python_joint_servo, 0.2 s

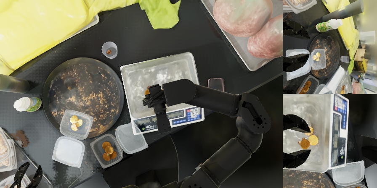R joints -83 -75 83 -124 6 -30 88, 327 -252 179, 1 0 -100, 18 98 0, 51. L joints 36 22 57 -154 17 56 -73, 285 331 217, 62 -53 -57, -65 -76 0, 43. Camera 319 -188 1396, 5 -2 -100, -42 -91 0
right.servo_j([-1.457, -1.302, 1.451, -2.169, 0.104, -0.526, 1.530])
right.gripper.move(0.051)
left.servo_j([0.624, 0.387, 1.003, -2.682, 0.293, 0.973, -1.267])
left.gripper.move(0.043)

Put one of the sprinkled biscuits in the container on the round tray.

right.servo_j([-1.455, -1.315, 1.450, -2.161, 0.103, -0.541, 1.523])
left.gripper.move(0.044)
